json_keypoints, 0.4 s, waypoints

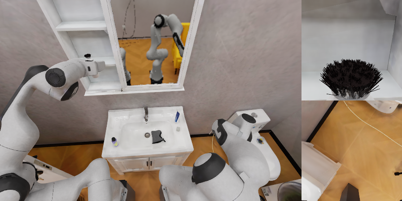R 214 -579 262, 0 0 -100, -82 -57 0, 78. L 526 257 717, 93 -8 -37, -9 -100 1, 40. Camera -122 -40 1116, 65 -4 -76, -7 -100 0
{"right": {"points": [213.2, -579.2, 381.6, 253.9, -551.2, 261.8, 173.5, -607.3, 261.5]}, "left": {"points": [415.1, 266.8, 761.3, 523.5, 226.9, 717.1, 528.8, 286.8, 716.8]}}

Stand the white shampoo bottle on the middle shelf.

{"right": {"points": [213.2, -579.3, 381.6, 253.6, -551.4, 261.8, 173.6, -607.2, 261.5]}, "left": {"points": [472.6, 287.9, 803.3, 575.5, 244.3, 758.5, 581.6, 263.4, 758.4]}}
